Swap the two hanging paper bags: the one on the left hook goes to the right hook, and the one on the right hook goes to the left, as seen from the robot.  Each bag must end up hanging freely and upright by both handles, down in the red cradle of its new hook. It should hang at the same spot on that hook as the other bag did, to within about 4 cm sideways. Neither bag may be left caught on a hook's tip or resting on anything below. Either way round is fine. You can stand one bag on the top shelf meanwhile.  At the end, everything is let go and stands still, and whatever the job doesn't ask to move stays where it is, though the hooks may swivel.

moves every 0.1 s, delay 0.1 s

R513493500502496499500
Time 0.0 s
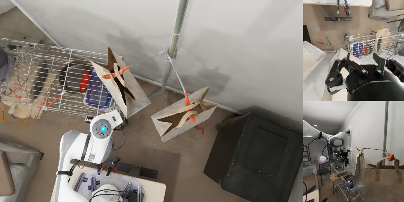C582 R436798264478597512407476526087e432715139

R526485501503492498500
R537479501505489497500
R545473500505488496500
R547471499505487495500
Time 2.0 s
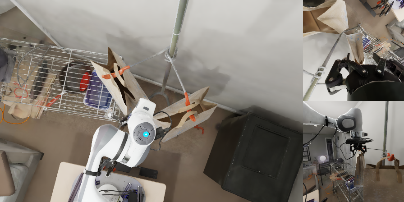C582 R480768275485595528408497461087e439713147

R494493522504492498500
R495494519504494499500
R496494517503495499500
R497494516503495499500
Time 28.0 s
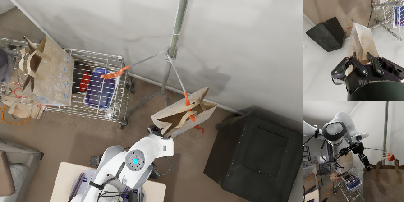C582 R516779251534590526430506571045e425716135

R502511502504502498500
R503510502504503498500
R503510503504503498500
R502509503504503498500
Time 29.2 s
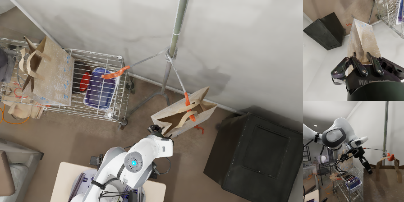C582 R518784252538587530431505572045e425716135

hold
hold
hold
R500500500500499500460
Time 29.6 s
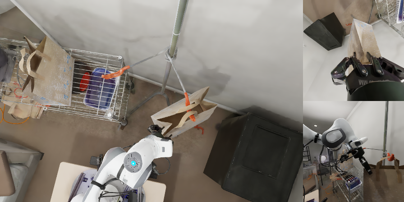C582 R518784252538587530432504573045e425716135

R500500500500499500460
R500500501500499500460
R500500501500499500467
R500500500500499500475
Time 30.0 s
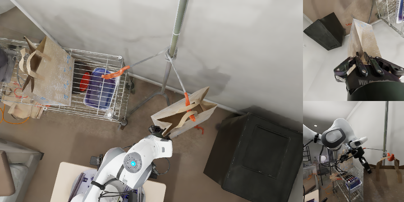C582 R517784252538587531432504573021e425716135

R500500500500499500484
R500500500500499500484
R500500500500499500484
hold
hold
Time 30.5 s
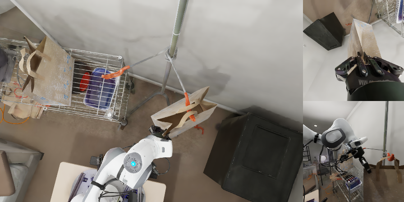C582 R517784252538587531432504573016e425716135

hold
hold
R500493501
R499485501
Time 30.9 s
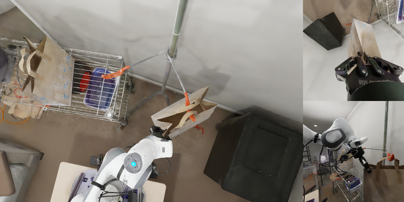C582 R518784252538587531432504573016e425716135

R499485501
R500487500
R500492499
R500495499
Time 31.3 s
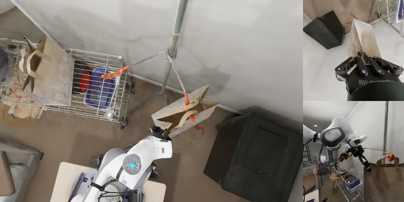C582 R517781252539586532431504572016e425716134

R500496499498501502490
R500496500498501502490
R500496501
R500497502
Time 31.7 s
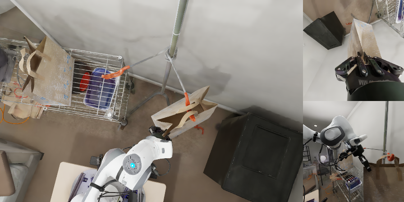C582 R517780251539587531431505573016e425716134

R500500502
R500502503
R500502503
R500502502
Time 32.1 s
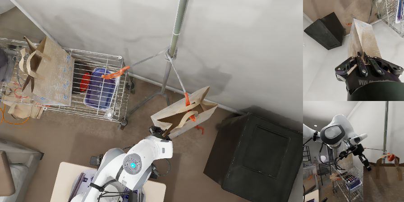C582 R517780252538587531432504573016e425716134

R501501502
hold
hold
hold
